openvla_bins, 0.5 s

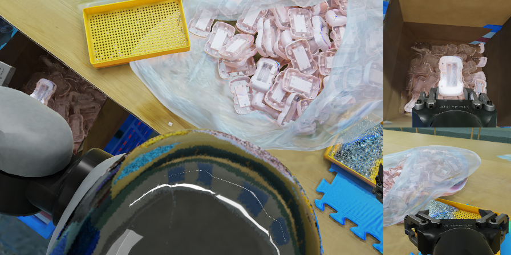R 432 84 876, 17 -67 72, 98 21 -3, 102. L -442 -73 1231, 10 -3 99, 90 43 -8, 52. Camera 1030, 0 -18 -98

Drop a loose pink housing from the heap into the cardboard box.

128 128 128 128 128 128 255 127 130 138 128 128 128 38
